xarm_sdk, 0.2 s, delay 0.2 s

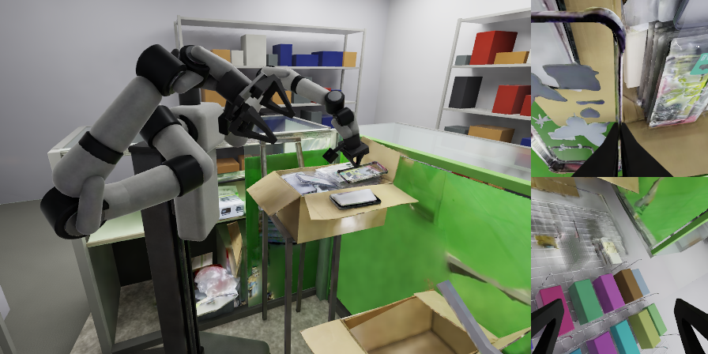R 325 -248 400, 79 3 -62, 28 88 40, 89. L 549 237 179, 28 34 -90, -45 87 19, 2. Base. Camera 391 -791 492, -16 92 -34, 98 17 0
right.set_servo_cartesian([325.0, -247.9, 399.6, 147.2, 43.0, 138.7])
right.set_gripper_position(840)
left.set_servo_cartesian([548.6, 237.2, 179.4, 168.3, 23.6, -157.5])
left.set_gripper_position(18)
base.move(0.0, 0.0, 0.0)

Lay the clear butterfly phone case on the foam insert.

left.set_servo_cartesian([541.1, 210.0, 153.7, 166.0, 19.9, -158.2])
left.set_gripper_position(5)
base.move(-0.1, -0.1, 0.0)
